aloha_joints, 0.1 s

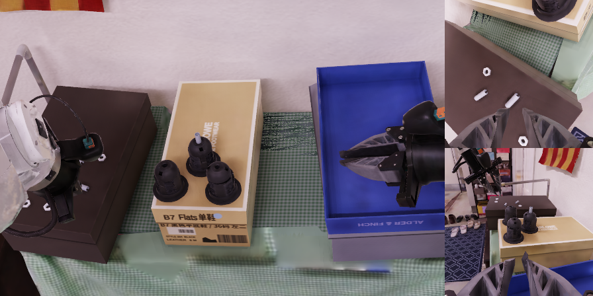R joints 7 -51 -15 -69 82 3 51, 552 -2 213, 17 93 -34, 98 -18 -1, 15. L joints -56 -60 92 -80 -77 8 -37, 547 398 170, 43 3 -90, -84 -36 -41, 20. Camera -2 3 957, 61 18 -78, 11 -98 -14
[-0.981, -1.051, 1.599, -1.395, -1.336, 0.147, -0.645, 0.23, 0.114, -0.889, -0.261, -1.205, 1.438, 0.056, 0.882, 0.17]

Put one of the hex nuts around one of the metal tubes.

[-0.962, -0.998, 1.597, -1.332, -1.426, 0.200, -0.694, 0.24, 0.114, -0.889, -0.261, -1.205, 1.438, 0.056, 0.882, 0.17]
